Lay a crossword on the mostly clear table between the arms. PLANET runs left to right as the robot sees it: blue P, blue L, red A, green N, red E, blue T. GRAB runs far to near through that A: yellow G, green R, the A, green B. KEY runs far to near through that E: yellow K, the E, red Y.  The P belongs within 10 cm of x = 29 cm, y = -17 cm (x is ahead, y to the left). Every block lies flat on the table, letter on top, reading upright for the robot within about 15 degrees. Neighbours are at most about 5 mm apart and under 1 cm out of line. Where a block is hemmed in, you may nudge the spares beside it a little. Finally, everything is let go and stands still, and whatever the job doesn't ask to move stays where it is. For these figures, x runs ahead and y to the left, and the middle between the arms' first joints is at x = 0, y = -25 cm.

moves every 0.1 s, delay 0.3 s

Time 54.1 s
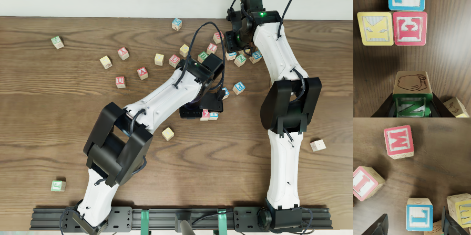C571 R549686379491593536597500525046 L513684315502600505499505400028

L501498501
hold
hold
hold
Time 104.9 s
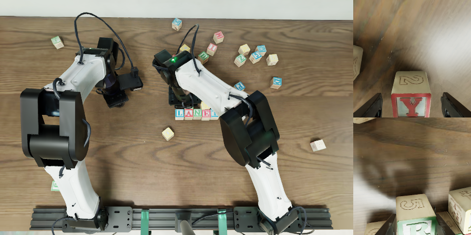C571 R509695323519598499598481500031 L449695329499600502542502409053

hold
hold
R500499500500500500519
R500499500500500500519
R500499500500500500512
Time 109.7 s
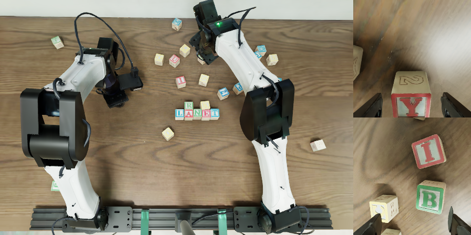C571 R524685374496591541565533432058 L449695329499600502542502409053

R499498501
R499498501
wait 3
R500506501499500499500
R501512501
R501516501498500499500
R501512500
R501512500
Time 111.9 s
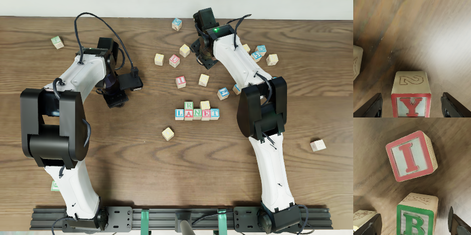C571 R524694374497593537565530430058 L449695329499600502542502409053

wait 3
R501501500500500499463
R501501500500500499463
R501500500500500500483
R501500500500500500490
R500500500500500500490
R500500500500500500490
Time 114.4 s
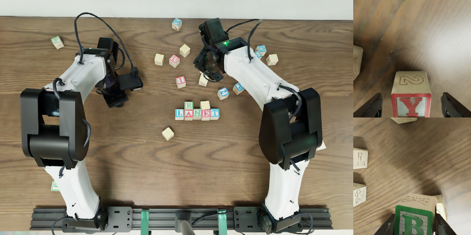C571 R523683351489593536582529451032 L449695329499600502542502409053

R479483451502483504490
R480482464502486505490
R480482464502485505490
R481485460503485505490
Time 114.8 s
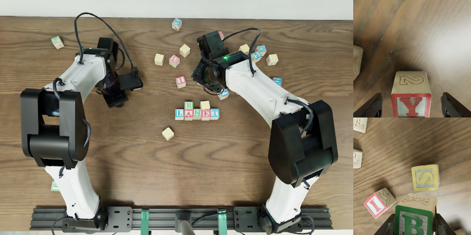C571 R520682339485593535588528462032 L449695329499600502542502409053

R479486451502483504490
R480484462502486505490
R481485464503486505490
R483489461503486505490
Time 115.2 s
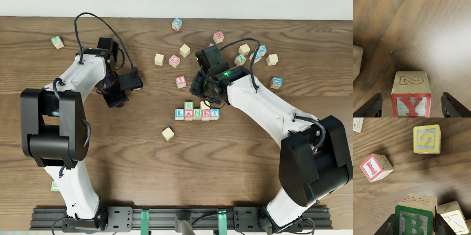C571 R517681328481592533592529474032 L449695329499600502542502409053

R483491456502485504490
R483490461502486505490
R485493469502487505490
R487497474502488505490
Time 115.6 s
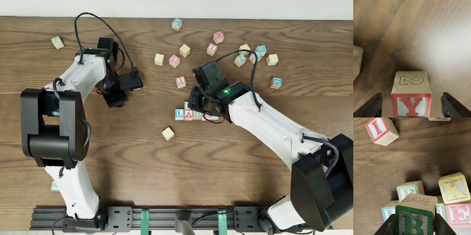C571 R514680317476592532594529485032 L449695329499600502542502409053

R488499477501489504490
R489498479501490504490
R489496482501491505490
R489494483501492505490
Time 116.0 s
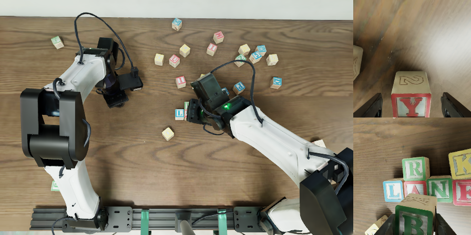C571 R512682311473591531595530494032 L449695329499600502542502409053

R489494483501492505490
R489495483501492505490
R489495483501493505490
R490493485501494505490
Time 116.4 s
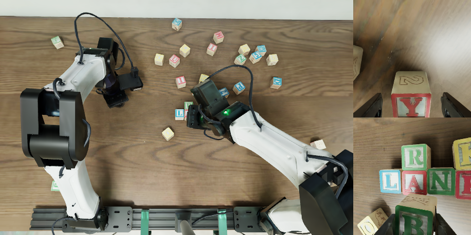C571 R512684308472591530595530500032 L449695329499600502542502409053

R490491488501495505490
R491490490501496505490
R491490490501496505490
R491490490500496504490
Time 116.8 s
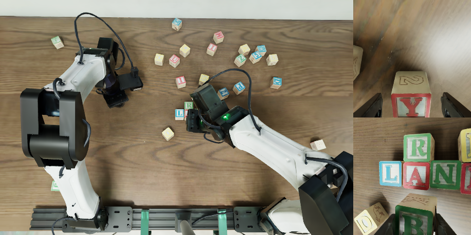C571 R511685306470591529595530502032 L449695329499600502542502409053

R491490490500496504490
R493492493500497504490
R496496494
R499500496
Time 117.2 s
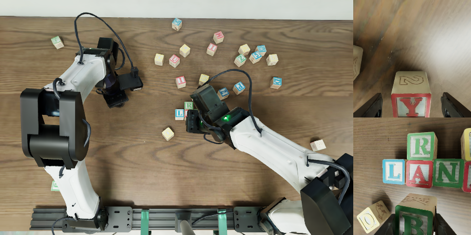C571 R510683305468590530595532505032 L449695329499600502542502409053

R500501498
hold
hold
hold
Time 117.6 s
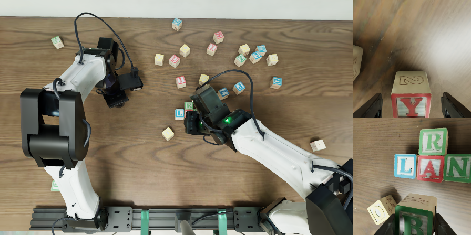C571 R509682304465589529594535506032 L449695329499600502542502409053

hold
R501510502499500499490
R501517503498501499490
R502522504497501498490
R503526504495501497490
R503525505495501497490
R502520506496501498490
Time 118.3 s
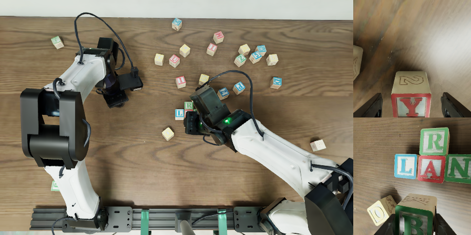C571 R508684304465589529594535506032 L449695329499600502542502409053

R501516507497501499490
R501514509
R501510509
R502509511499502499490
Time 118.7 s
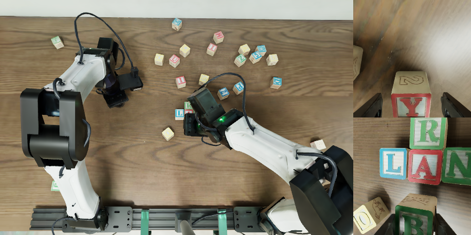C571 R509690303467591524595532505032 L449695329499600502542502409053

R502509513
R502509515
R501505515
R499500515
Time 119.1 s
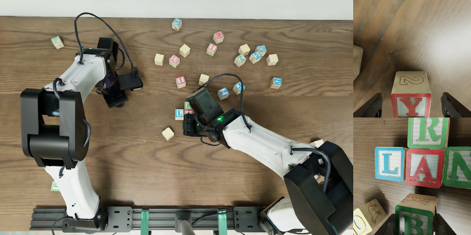C571 R509692303468592523595532505032 L449695329499600502542502409053

R499499515
R499499515
R499499515
R498499511
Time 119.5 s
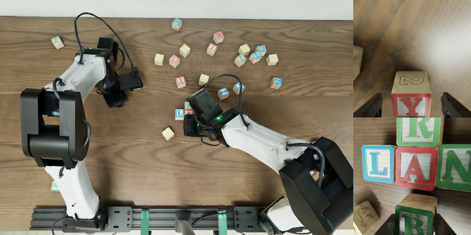C571 R509694303469593522595531505032 L449695329499600502542502409053

R499499506
R499500503
R500500502
hold
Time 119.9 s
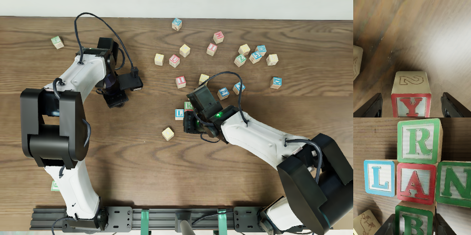C571 R509694307468592523595531504032 L449695329499600502542502409053

hold
hold
R500500500500500500523 L500499500500500500467
R500500500500500500523 L500499500500500500467
R500500500500500500514 L500499500500500500484
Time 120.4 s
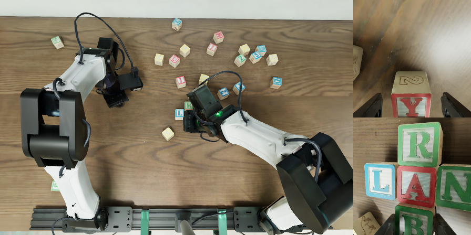C571 R509694307469592523595532504032 L449695329499600502542502409053

L500500500500500500492
L500500500500500500492
L500500500500500500492
R500489500501500501500 L500485500503500500490
